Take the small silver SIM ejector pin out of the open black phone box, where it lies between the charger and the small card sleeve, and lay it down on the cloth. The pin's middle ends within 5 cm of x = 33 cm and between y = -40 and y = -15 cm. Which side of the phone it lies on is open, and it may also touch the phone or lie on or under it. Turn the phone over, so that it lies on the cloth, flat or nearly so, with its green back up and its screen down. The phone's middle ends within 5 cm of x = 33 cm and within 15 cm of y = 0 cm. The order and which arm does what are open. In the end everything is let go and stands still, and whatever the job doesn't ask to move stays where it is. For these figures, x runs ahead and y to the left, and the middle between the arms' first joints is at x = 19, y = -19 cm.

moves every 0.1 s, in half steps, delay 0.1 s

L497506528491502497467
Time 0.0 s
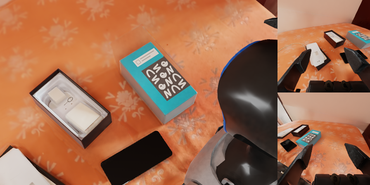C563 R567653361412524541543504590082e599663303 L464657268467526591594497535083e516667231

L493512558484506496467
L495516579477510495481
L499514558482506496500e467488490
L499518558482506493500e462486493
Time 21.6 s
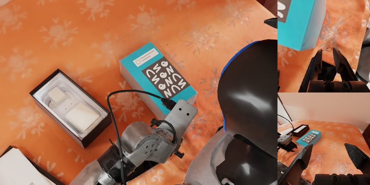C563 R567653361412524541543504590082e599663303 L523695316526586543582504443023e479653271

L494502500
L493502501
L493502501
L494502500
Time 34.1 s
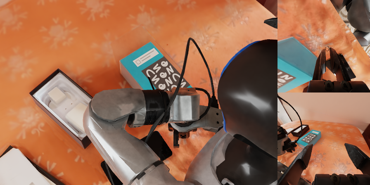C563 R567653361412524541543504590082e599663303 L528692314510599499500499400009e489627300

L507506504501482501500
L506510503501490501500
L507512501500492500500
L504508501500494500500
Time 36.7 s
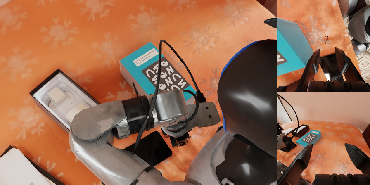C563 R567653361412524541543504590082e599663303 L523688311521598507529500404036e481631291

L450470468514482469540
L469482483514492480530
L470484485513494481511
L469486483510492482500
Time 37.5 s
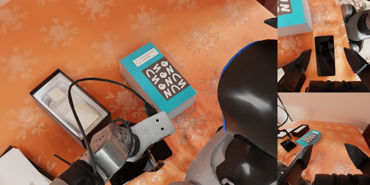C563 R567653361412524541543504590082e599663303 L508682303542588522549499413081e470626255

L477492492506494491500
L480492495504496493500
L483494495504496496500
L487496496
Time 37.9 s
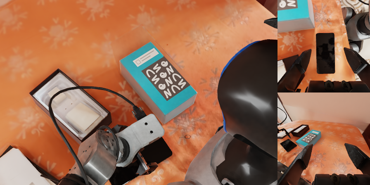C563 R567653361412524541543504590082e599663303 L505682301545585527553498415081e471625249

L489496494503498497500
L489496494503498497500
L489498494501496496500
L489498494
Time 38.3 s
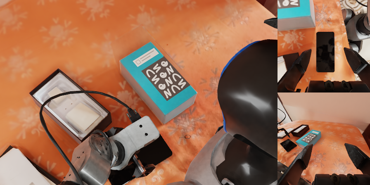C563 R567653361412524541543504590082e599663303 L503681300547584529555498416081e472624247

L493498496
L494498497
hold
hold
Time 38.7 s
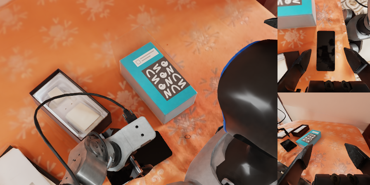C563 R567653361412524541543504590082e599663303 L502681300547583529556498417081e473623246

hold
hold
hold
hold
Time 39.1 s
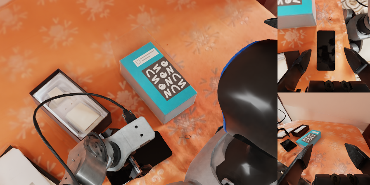C563 R567653361412524541543504590082e599663303 L502681300547583529556498417081e473624246

hold
L506522503503500497500
L511540506504500493500
L511548508506500494500
L504532510
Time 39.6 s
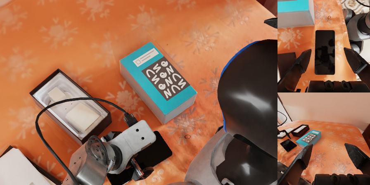C563 R567653361412524541543504590082e599663303 L503685300550582530555497417081e472626246

L503526508
L503524506
L504524504
L504518504
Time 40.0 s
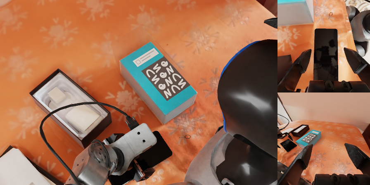C563 R567653361412524541543504590082e599663303 L504691301550581531555498417081e472629248

L503514503500502503500
L503512503
L503514503497500503500
L503514503
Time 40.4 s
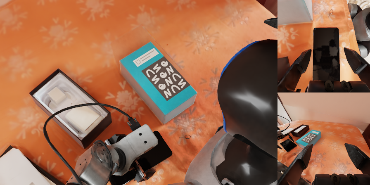C563 R567653361412524541543504590082e599663303 L504693301549581530554498416081e471631250

L501512501497500503500
L501512501
L501508501
L501504501
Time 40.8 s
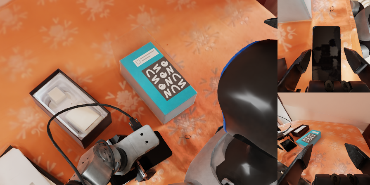C563 R567653361412524541543504590082e599663303 L505695302548582529554498416081e471632251

hold
hold
hold
hold
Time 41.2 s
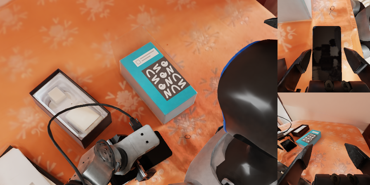C563 R567653361412524541543504590082e599663303 L505695302548582529554498416081e471633251

L501502499499500501460
L501500499499500501460
L500500497499500501460
L500500497500500500460
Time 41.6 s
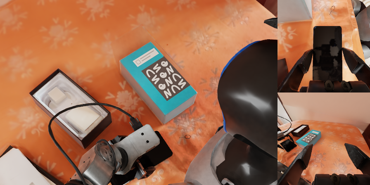C563 R567653361412524541543504590082e599663303 L505695302548583530555499416073e471633251

L499500499500500500460
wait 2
L500474500503500494490
L500450503506498489490
L503414520512496473490
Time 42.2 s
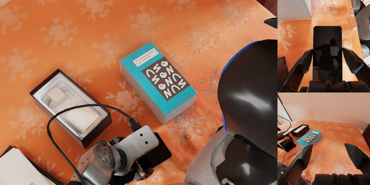C563 R567653361412524541543504590082e599663303 L504694301547583529555497417073e471631250

L509390542521494462490
L503394551521488456490
L499404552521486456490
L499418550519484455490
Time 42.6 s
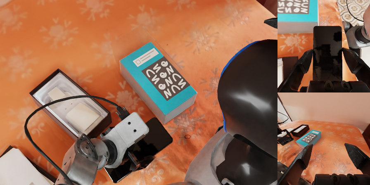C563 R567653361412524541543504590082e599663303 L504680305561570537559491420073e472627247

L499426550521482456490
L500436548518480456490
L500440548518480456490
L499444547518480456490e500528503
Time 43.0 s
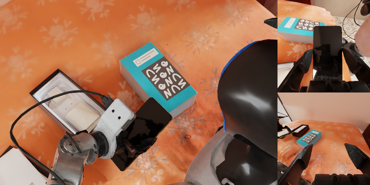C563 R567653361412524541543504590082e599663303 L504671311572550548564480425073e472628247

L496446547518480456490e501532504
L495444548519478457490
L493440550522478460490
L493446547521476459490
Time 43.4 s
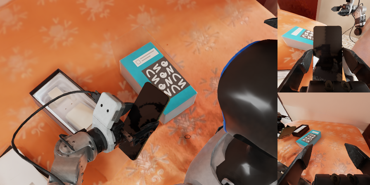C563 R567653361412524541543504590082e599663303 L505665317576527559565467432073e472633248

L495448545519476457490
L492446545518476459490
L491446544518478459490
L489446543518478459490
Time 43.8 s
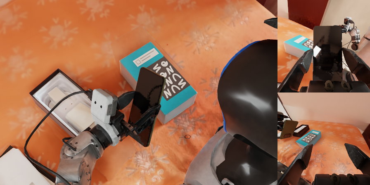C563 R567653361412524541543504590082e599663303 L506660324571505570564455438073e473639249

L490448541518476459490
L489448540518476459490
L489446540519476457490
L490444538519478457490e523552511
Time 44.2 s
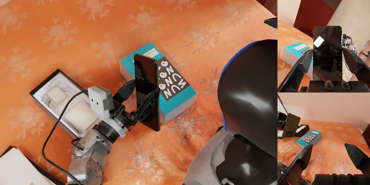C563 R567653361412524541543504590082e599663303 L506655330560484578559443443073e474645251

L489446537518476459490e526556511
L490446535518478459490
L489444534518478462490
L489456523514484474490
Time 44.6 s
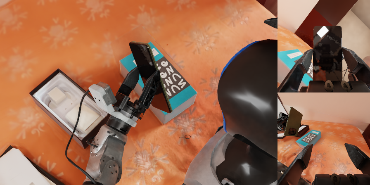C563 R567653361412524541543504590082e599663303 L507650336544466583550432446073e479654253

L489468509510490487490
L493476501507496496490
L497476500508498497490
L496478501508498497490
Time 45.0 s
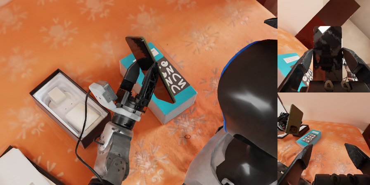C563 R567653361412524541543504590082e599663303 L506648338537462585547429447073e480657255

L496478501508498497490
L497482500507498499490
L499488499
L500492500
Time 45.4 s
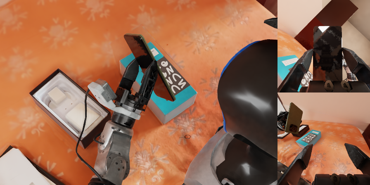C563 R567653361412524541543504590082e599663303 L505646338535459584547430446073e480657255

hold
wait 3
R496500499499498501500e499500501
R483502497496492507500e497502503
R463504495493484516500e496504507
